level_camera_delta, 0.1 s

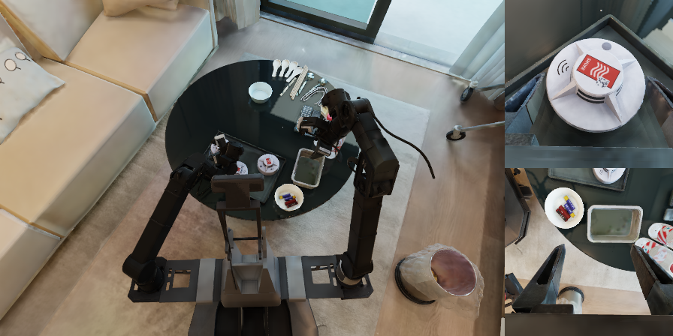R 203 792 495, -29 95 13, 29 -4 96, 68. L -141 1095 674, -28 53 80, 94 -2 34, 99. Camera 1129, 0 88 47, 100 0 0

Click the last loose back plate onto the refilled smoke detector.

R500500500500500500501 L505468481501500500501
